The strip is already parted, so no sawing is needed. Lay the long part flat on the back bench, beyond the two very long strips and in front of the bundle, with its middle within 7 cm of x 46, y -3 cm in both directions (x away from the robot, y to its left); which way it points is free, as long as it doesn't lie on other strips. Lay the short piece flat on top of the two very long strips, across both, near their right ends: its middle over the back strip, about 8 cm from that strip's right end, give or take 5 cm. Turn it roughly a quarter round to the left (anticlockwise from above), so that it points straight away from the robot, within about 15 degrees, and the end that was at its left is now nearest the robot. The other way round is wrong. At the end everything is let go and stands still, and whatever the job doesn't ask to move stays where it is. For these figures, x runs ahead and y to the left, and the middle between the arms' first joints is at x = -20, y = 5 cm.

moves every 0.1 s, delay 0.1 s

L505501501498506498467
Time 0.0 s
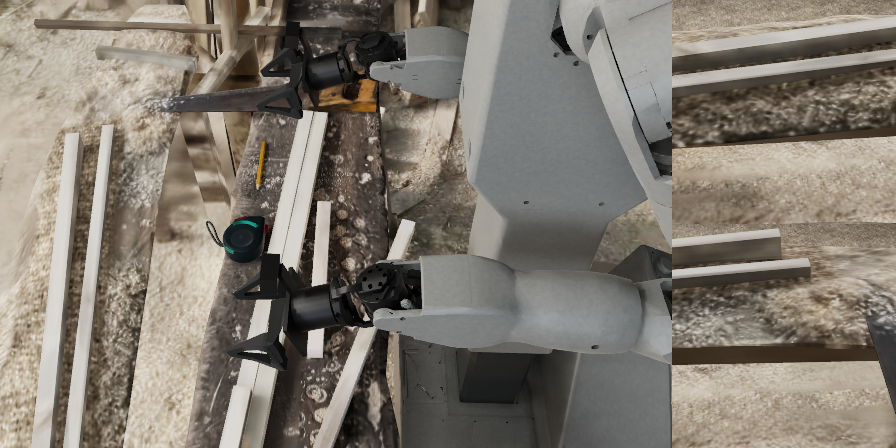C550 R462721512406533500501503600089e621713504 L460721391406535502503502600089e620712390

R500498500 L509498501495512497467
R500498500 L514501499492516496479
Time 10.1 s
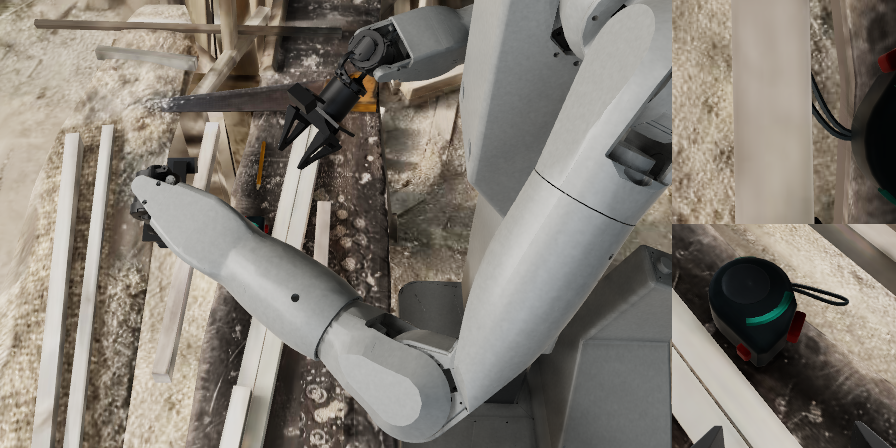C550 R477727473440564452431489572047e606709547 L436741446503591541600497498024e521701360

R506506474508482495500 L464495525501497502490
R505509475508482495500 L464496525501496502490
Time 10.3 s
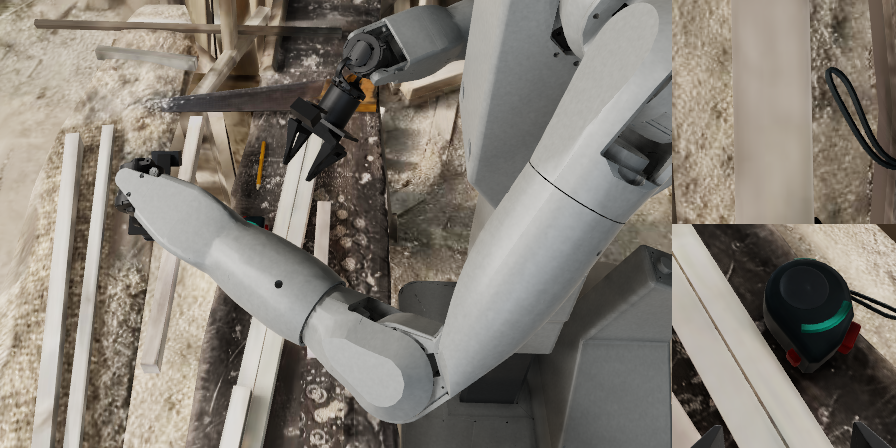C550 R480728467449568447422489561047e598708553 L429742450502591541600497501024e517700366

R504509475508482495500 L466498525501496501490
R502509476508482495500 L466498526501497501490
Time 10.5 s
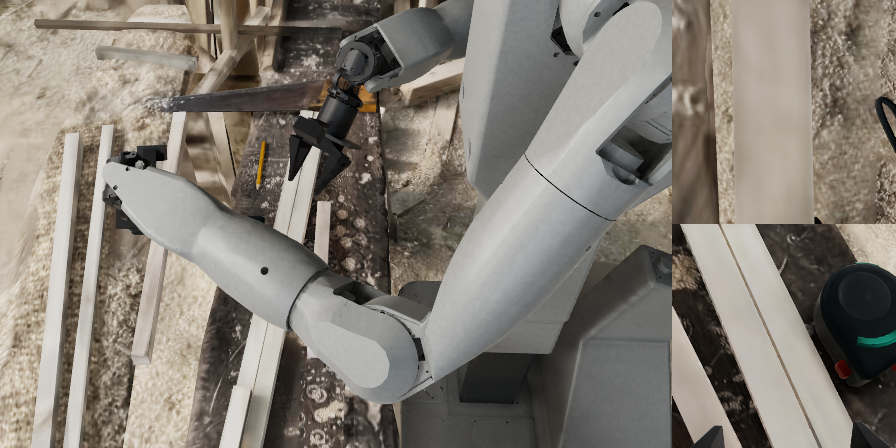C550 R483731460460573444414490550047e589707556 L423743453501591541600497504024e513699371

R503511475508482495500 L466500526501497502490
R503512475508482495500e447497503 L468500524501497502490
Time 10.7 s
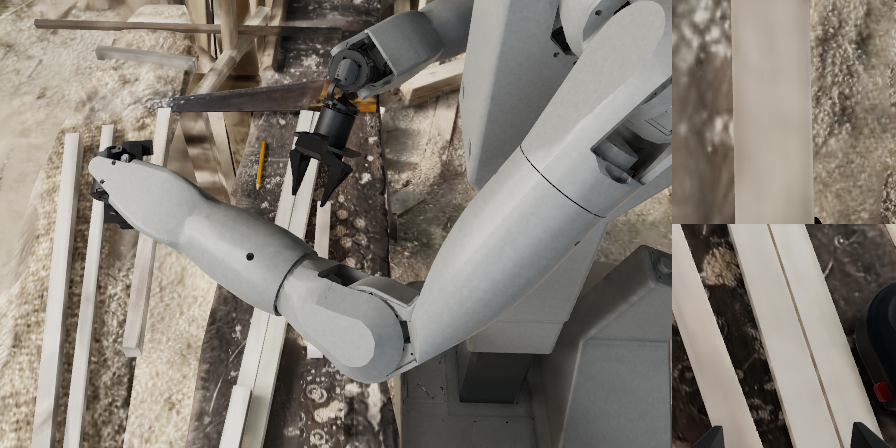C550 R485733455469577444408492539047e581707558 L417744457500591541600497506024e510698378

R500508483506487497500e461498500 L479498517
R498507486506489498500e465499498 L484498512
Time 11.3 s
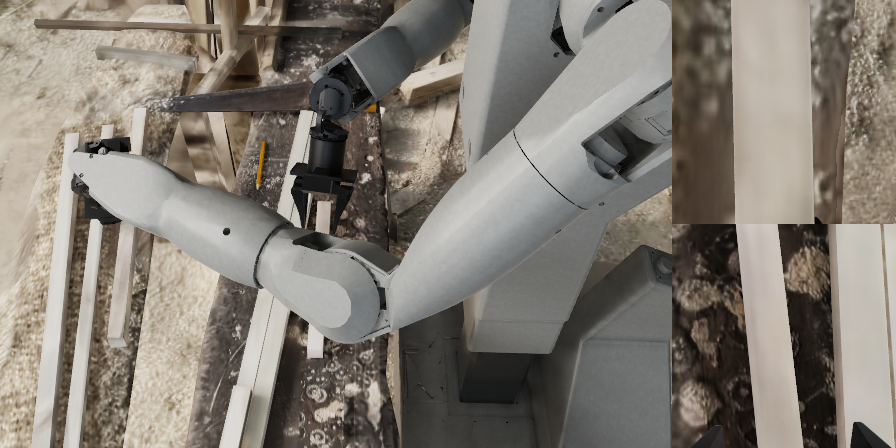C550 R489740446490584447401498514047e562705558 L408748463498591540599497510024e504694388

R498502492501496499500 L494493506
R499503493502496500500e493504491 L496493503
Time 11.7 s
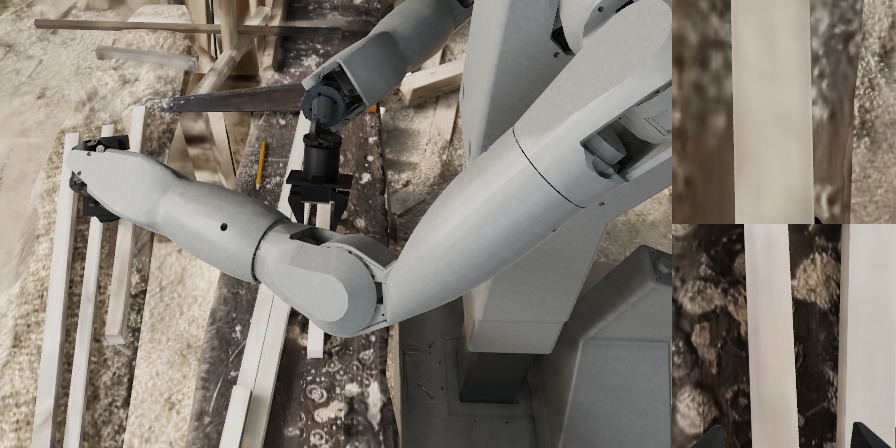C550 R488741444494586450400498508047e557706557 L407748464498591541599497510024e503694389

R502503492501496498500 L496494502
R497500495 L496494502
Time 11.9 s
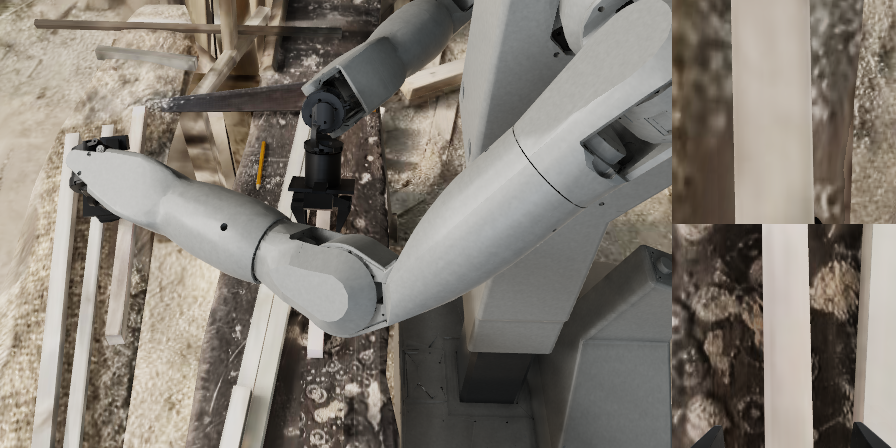C550 R490742442498587450400501505047e556706555 L407748464498591541599497510024e503694389

R495499498 L496494502
R497499499e502503495 L497495502
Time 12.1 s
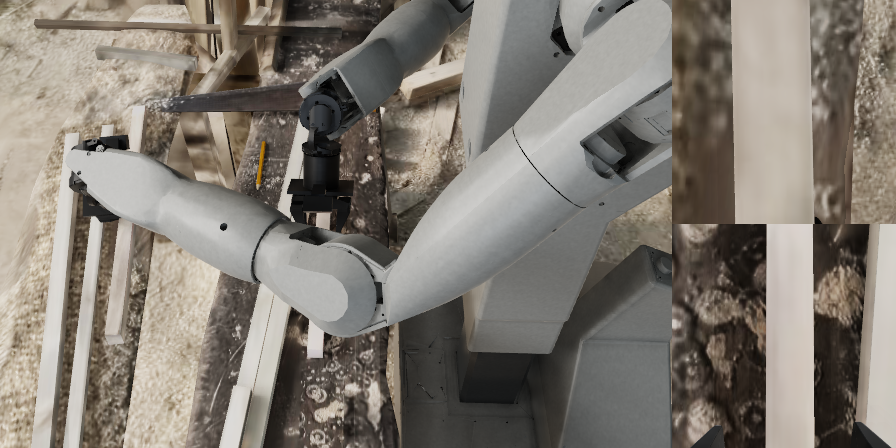C550 R489742441499587450400501504047e555706555 L407748464498591541599498510024e503694390

Re503503496 L498496502
R500500498 L499498502
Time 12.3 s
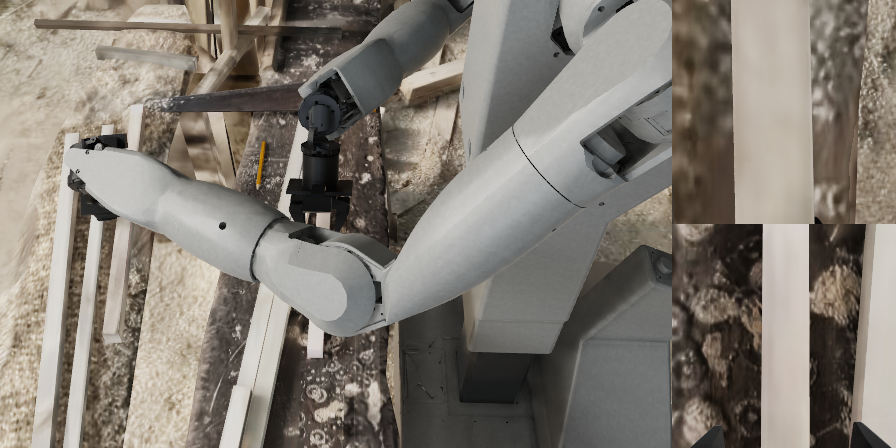C550 R489742442499587451400501504047e555706554 L406747464498591541599498510024e503694390

R499499498 L500498502
R498499499 L500498501
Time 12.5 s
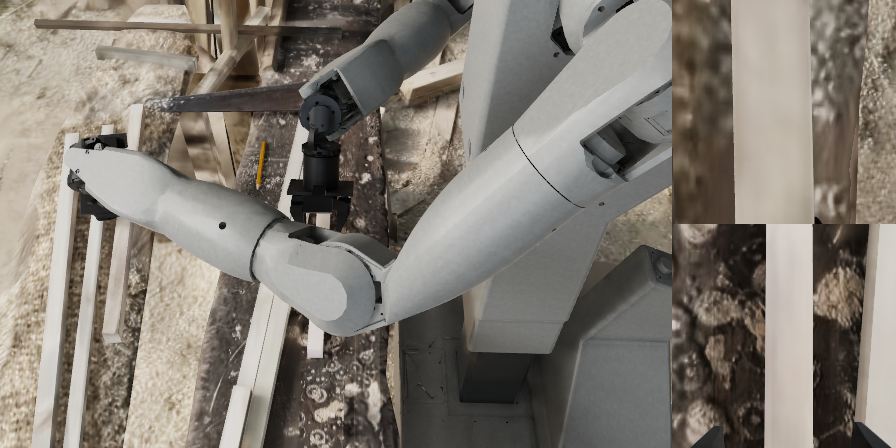C550 R489743441499587450400501504047e556707554 L406747464497591541599498510024e503694390

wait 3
R500509494 L499509501501499500490
R502519488 L497519500501498500490
R502522486 L499522501
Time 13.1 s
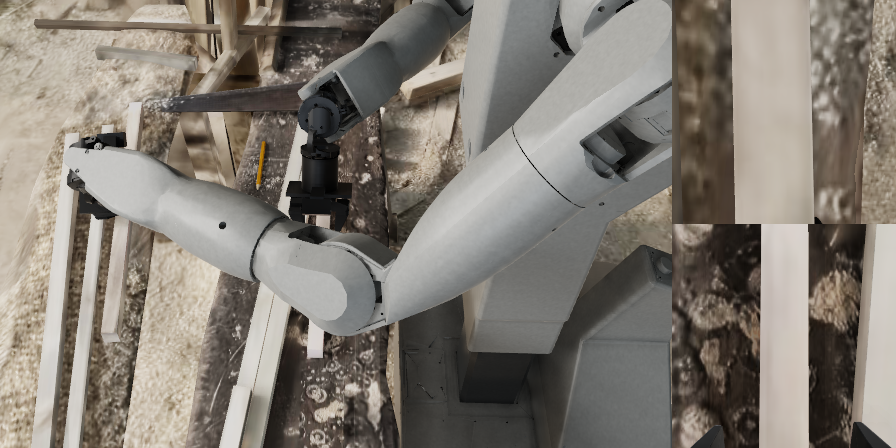C550 R488744440498587450400500504047e556707553 L405748464496591542599500511024e503694390

R506519487 L503519502
R503515489e510510484 L503512502
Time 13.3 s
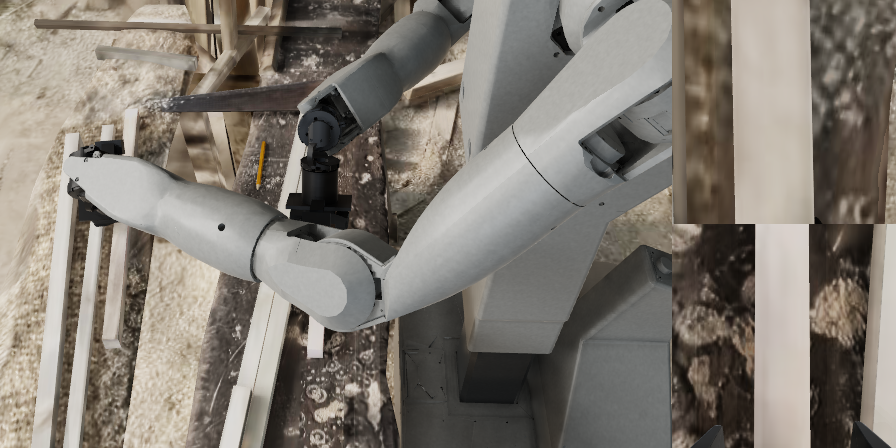C550 R489748438499587450400501504047e557709550 L405752464496591541599499512024e503694392

R500514491e511510484 L502507502
R503513491 L501504501
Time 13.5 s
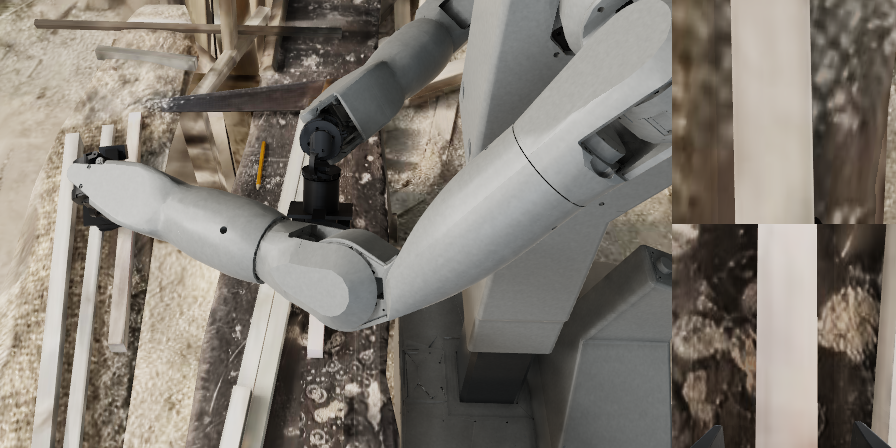C550 R489751436498587451400500504047e558711547 L405754464496591542599499512024e504695392

R503511492 L501503500
R502506496500500500460 L501502500499500500521
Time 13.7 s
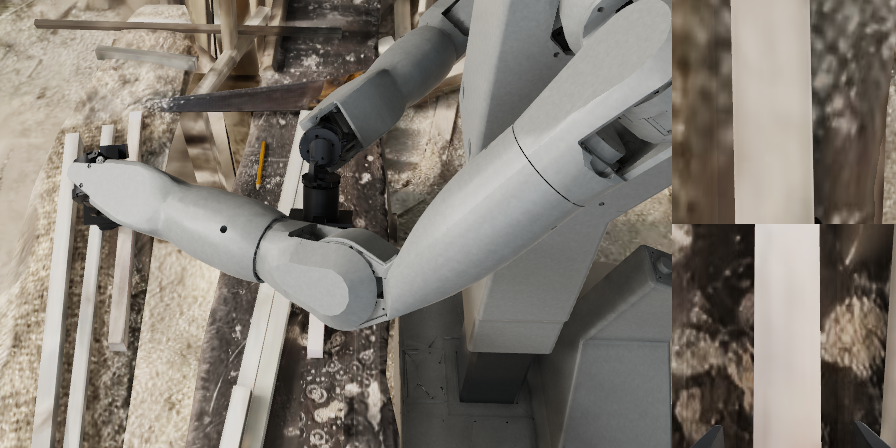C550 R489754435498587450400501504047e559712545 L405754465496591542599499512024e504695392

R501502498500500500460 L501502500499500500521
R501500499500500500466 L501502500500500500520
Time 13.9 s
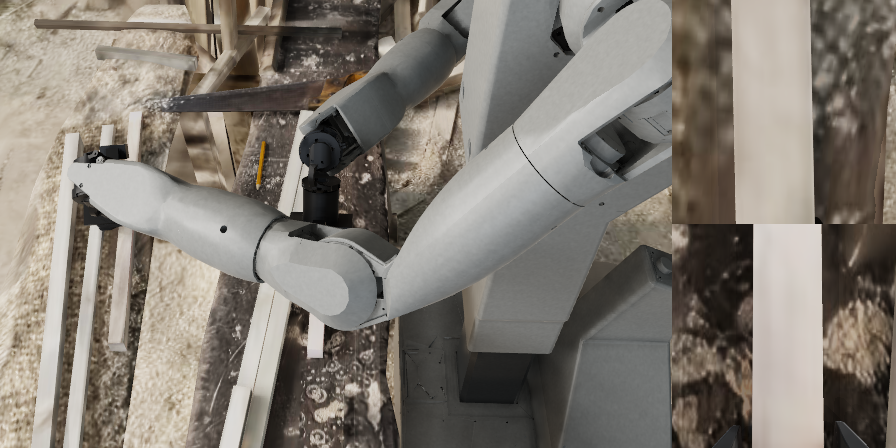C550 R489755434498587450400501504029e560712544 L405754465496591542599499511032e504695392

R501500499500499500477
R501500499500499500477 L501502500
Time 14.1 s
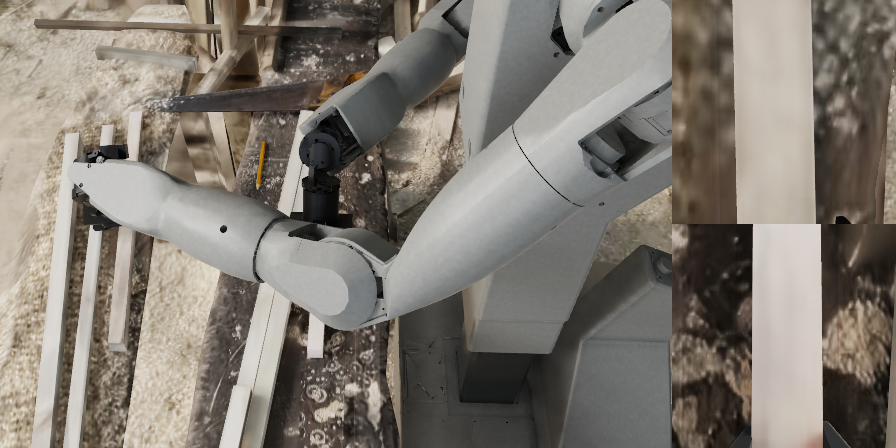C550 R489755434498587450400501504023e560712544 L405754465496591542599499511043e504694392

R501500499500500500477e503502498 L501502500
Re504502498 L501502499
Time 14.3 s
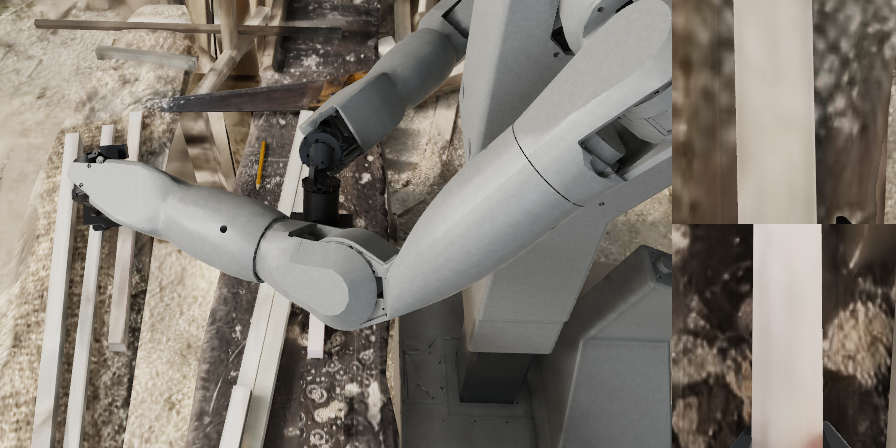C550 R489755434498587450400500504023e560712544 L405754465496591542599499511043e504694392

R502491499 L501490500
R502482500 L501478500
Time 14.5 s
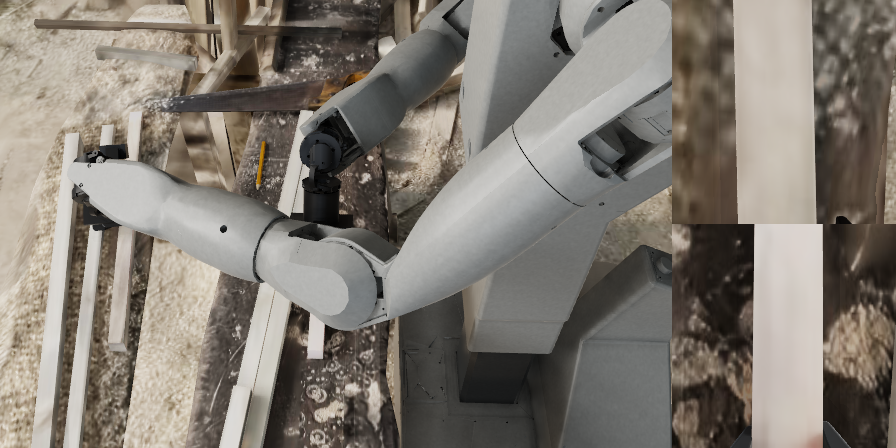C550 R489755434499587450400501504023e560713544 L405754465496591542599499511043e504694392

R501469500 L500458499
R498459499 L497445497
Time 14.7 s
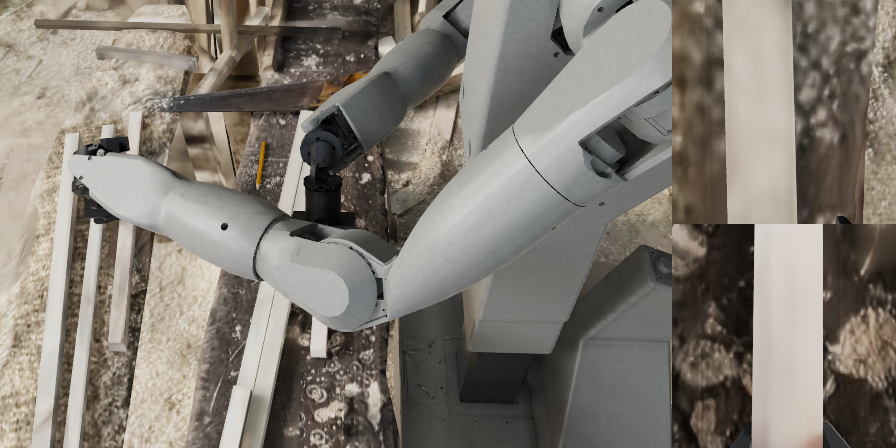C550 R491752433500587451400502504023e559712544 L407749466498590543599498511043e503694391

R496472500e498501497 L495456495499499502540
R497489501e507504493 L495474496499499502540
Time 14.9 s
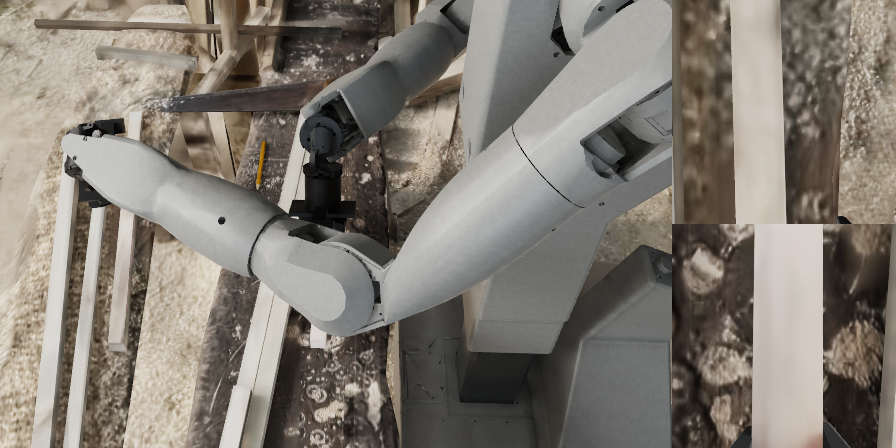C550 R490744433500587450400502504023e557712544 L406738466497590543599498511049e502692389

L499488497499500500534
R509503496 L504498497499500499515
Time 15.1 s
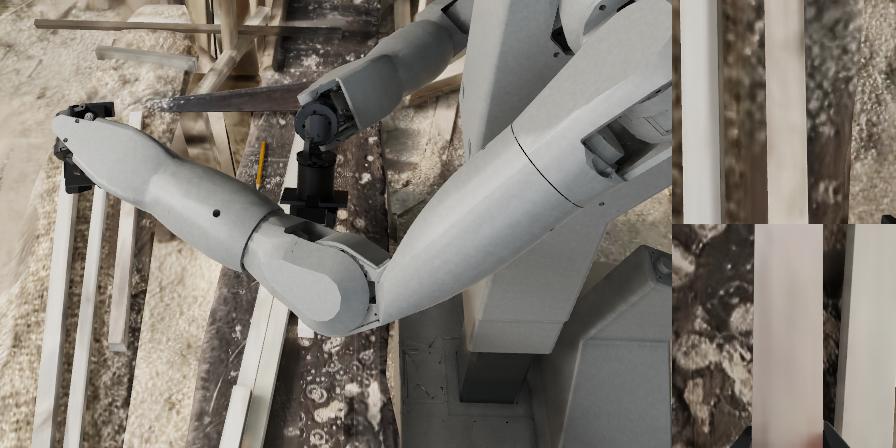C550 R487742435497587451400499505023e558712543 L404732466495590543599500512080e500691388

R504500498 L501496497499500500506
R501499498e509505491 L500494497
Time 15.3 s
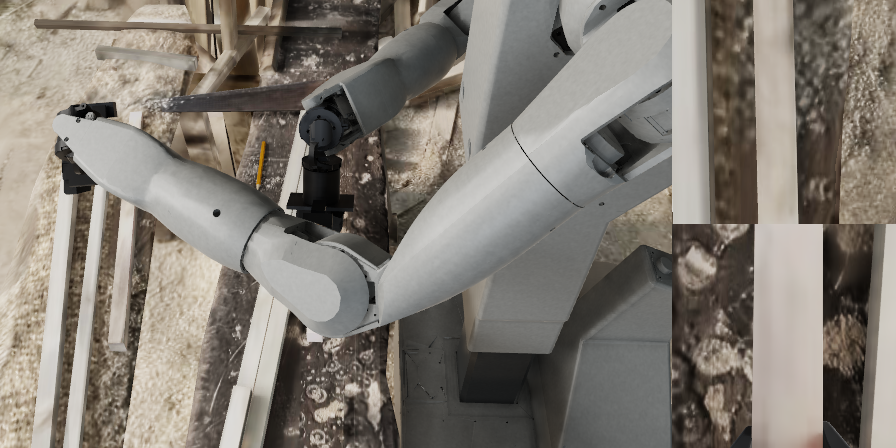C550 R490743434498587451400501504023e559713543 L405732466496590543599499511089e500691387

Re511506489 L500493497
R500500498 L500493498
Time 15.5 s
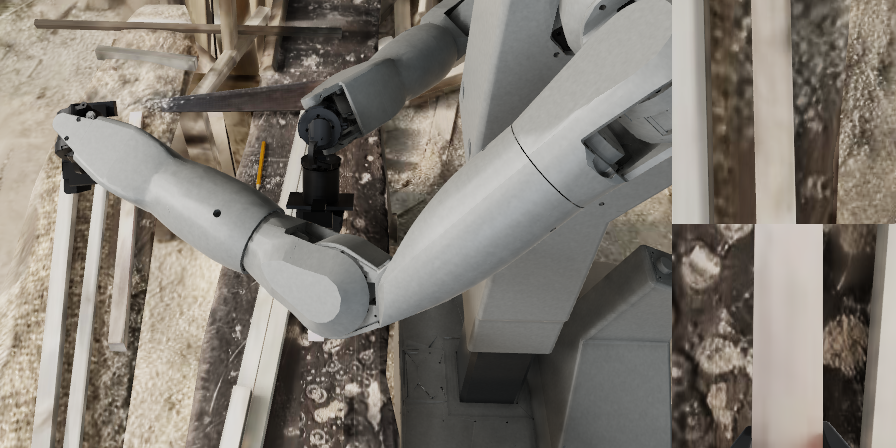C550 R489742435498587451400500504023e560713542 L405731466496590543599499511089e500691387

R505501497 L499495497e501502503
R502500499 L499498497e502502504
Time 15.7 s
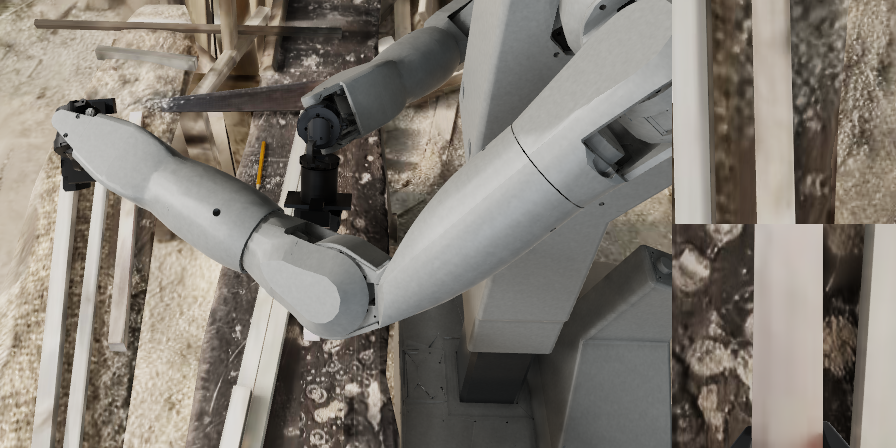C550 R489742434498587451400500505023e561714540 L405729465496591542599499511089e500690387

Re506503495
Re506503495 L504503502
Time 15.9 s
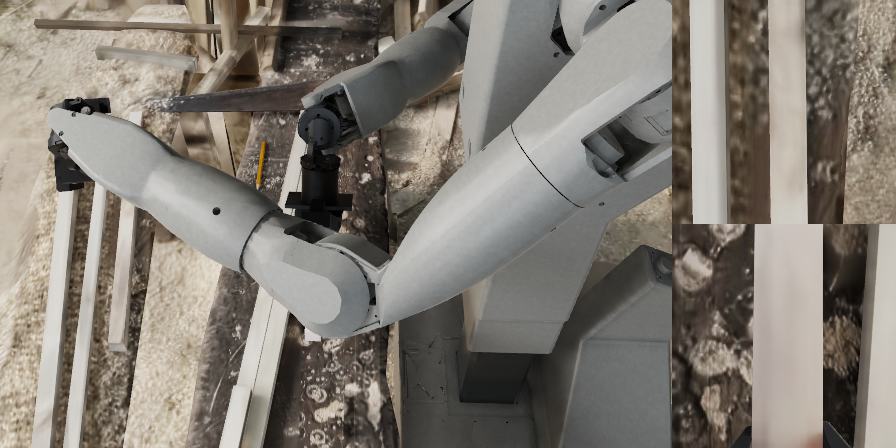C550 R489742434498587451400500504023e562714540 L404728464495591542599500512089e500690387

R501500498 L503503502
L502502501
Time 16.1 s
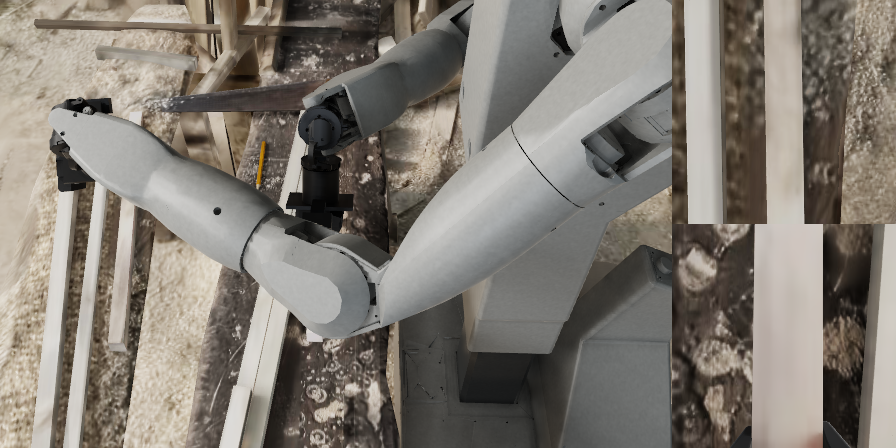C550 R490743434499587451400501504023e563715539 L404729464495591542599500512089e500691387

hold
hold
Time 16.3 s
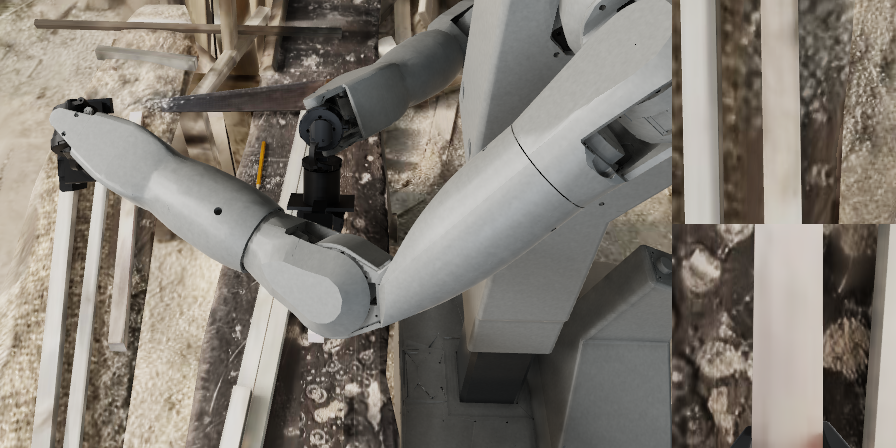C550 R490743434499587451400501504023e563715539 L405729464495591542599500512089e500691387

hold
R499499509500494500490
R496499519500487500490
R492499532500483501490
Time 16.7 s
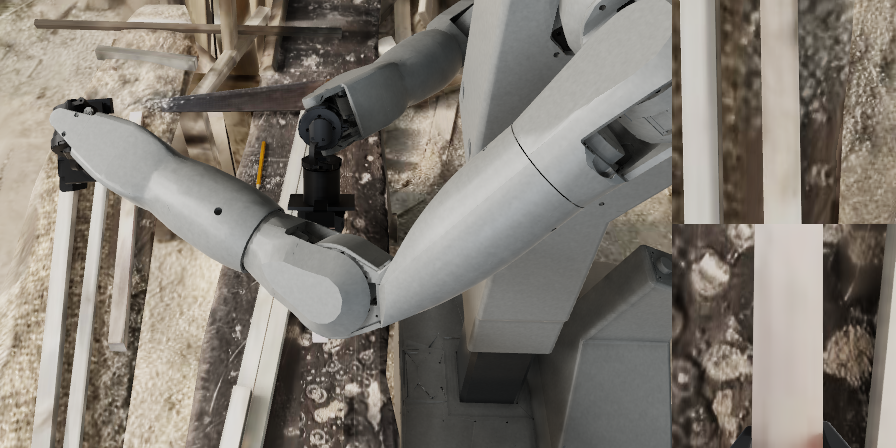C550 R491742434503586449400501497023e561714540 L405729464495591542599500512089e500691387

R487501541502483502490e486486527
R489501542502483501490e486485526
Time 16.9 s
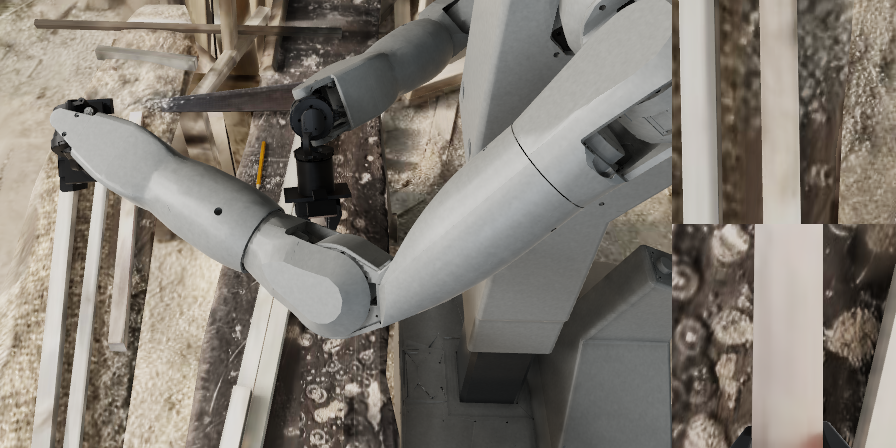C550 R489741440508586449401500484023e558712545 L405729464495591542599500512089e500691387

R491501538501483500490
R491499537501482500490
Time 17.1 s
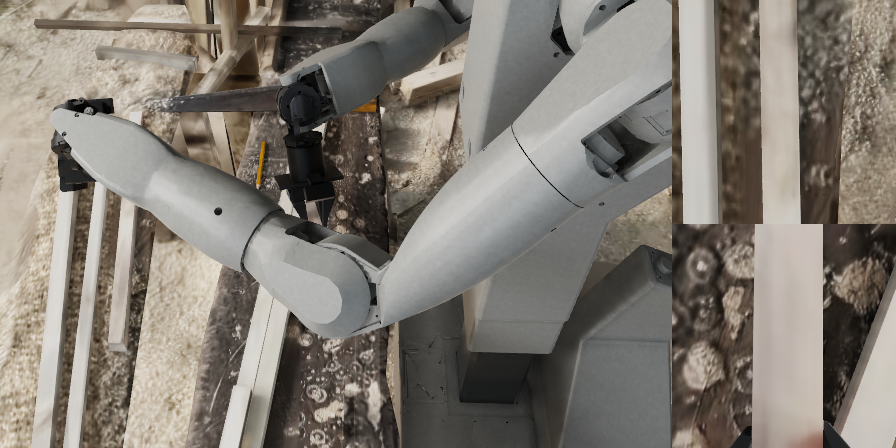C550 R487741447514586451404500472023e556709550 L405729464495591542599500512089e500691387

R491500539502482500490
R491500539501483501490e479475530
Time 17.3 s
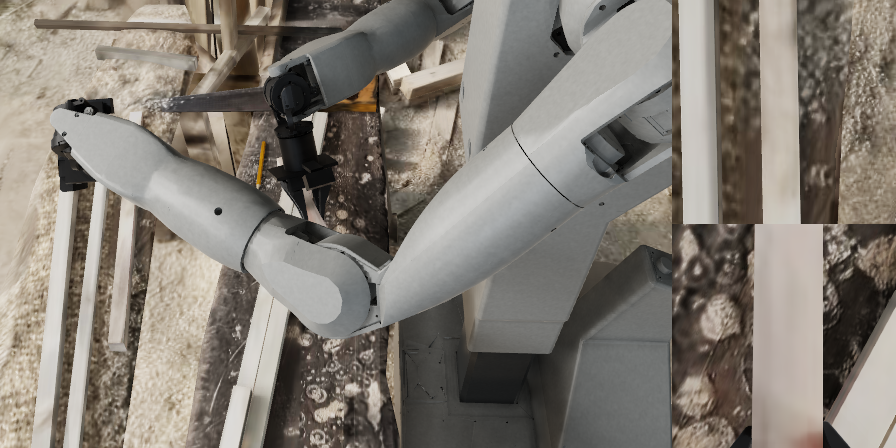C550 R486741454521586453409500459023e552706554 L405729464495591542599500512089e500691387

R492500539501482501490e479473531
R491501542502482501490
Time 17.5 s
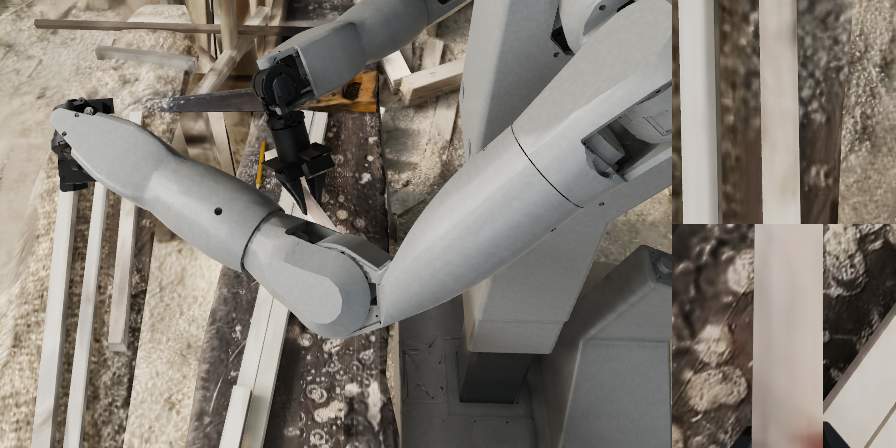C550 R486741460527586456415500447023e549702559 L405729464495591542599500512089e500691387

R488500543502483501490
R491500539501483500490e482473524
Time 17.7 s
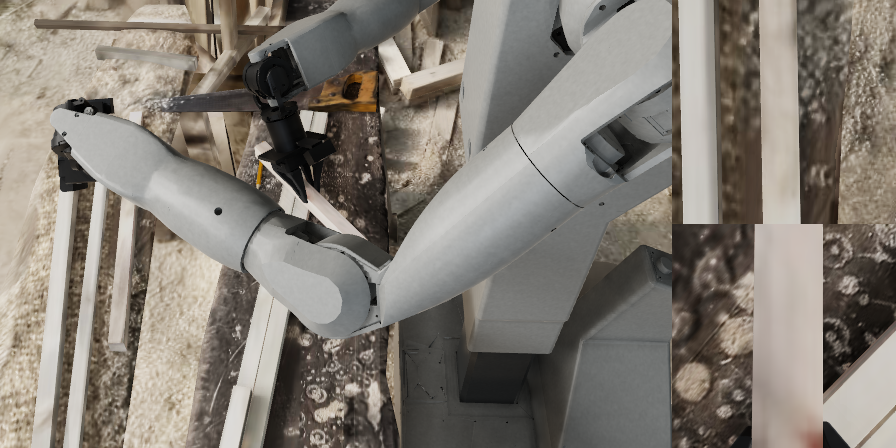C550 R484741467532586461423500436023e546697564 L405729464495591542599500512089e500691387

R494500538501482500490e481470525
R492499542501481501490
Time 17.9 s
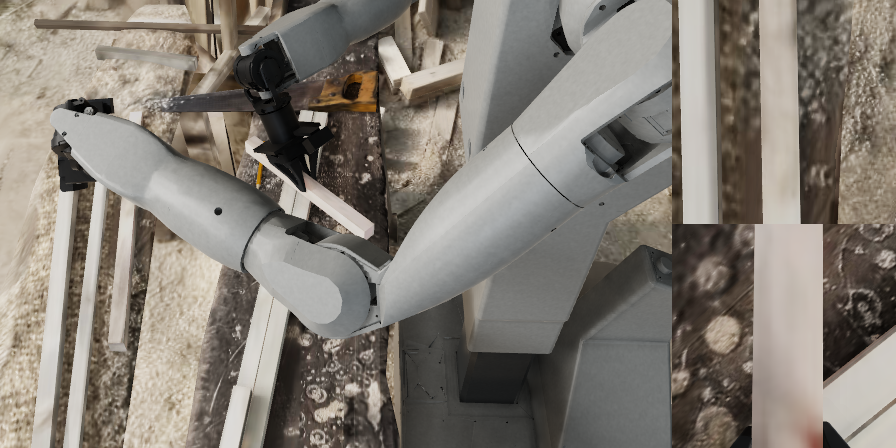C550 R484742473537586465432500427023e543693567 L405729464495591542599500512089e500691387

R488498544501483501490
R491500541501483501490e486472520
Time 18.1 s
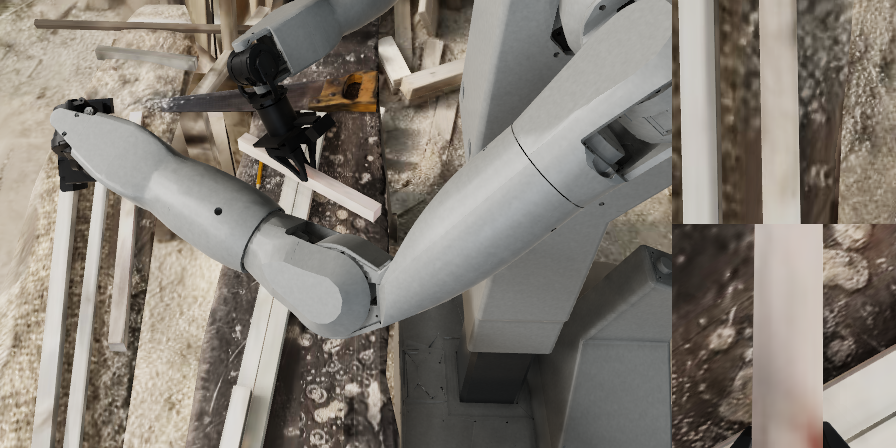C550 R483742481541586471443499418023e540689571 L405729464495591542599500512089e500691387

R495502538501483500490e485470520
R494500542501481500490e485469520
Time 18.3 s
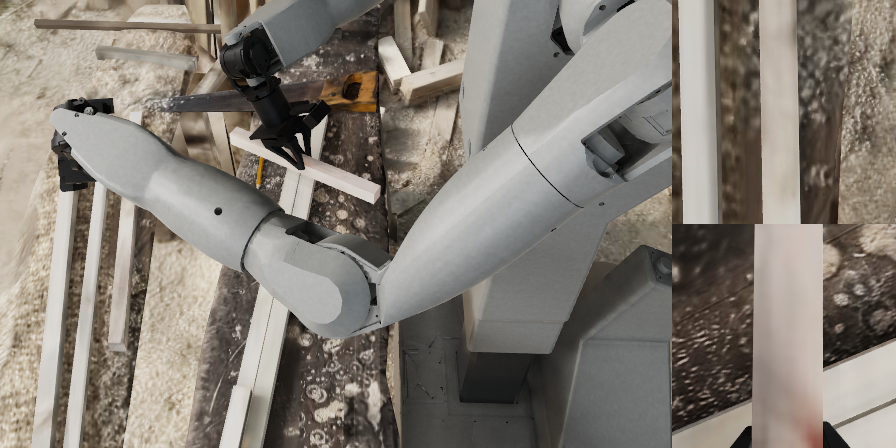C550 R483743487545586476453500412023e538685574 L405729464495591542599500512089e500691387

R489496542501483502490
R489496528501491502490
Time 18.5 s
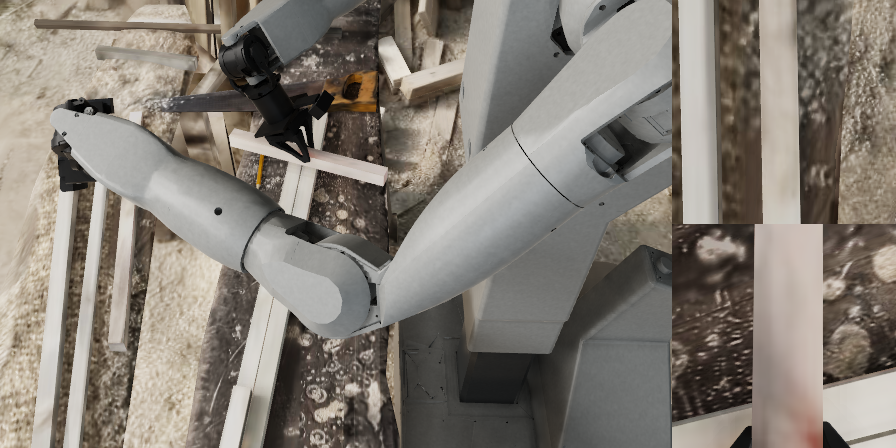C550 R482743495548586482466499406023e535680577 L405729464495591542599500512089e500691387

R496499521501492500490e491480511
R500502520501491499490e490478511
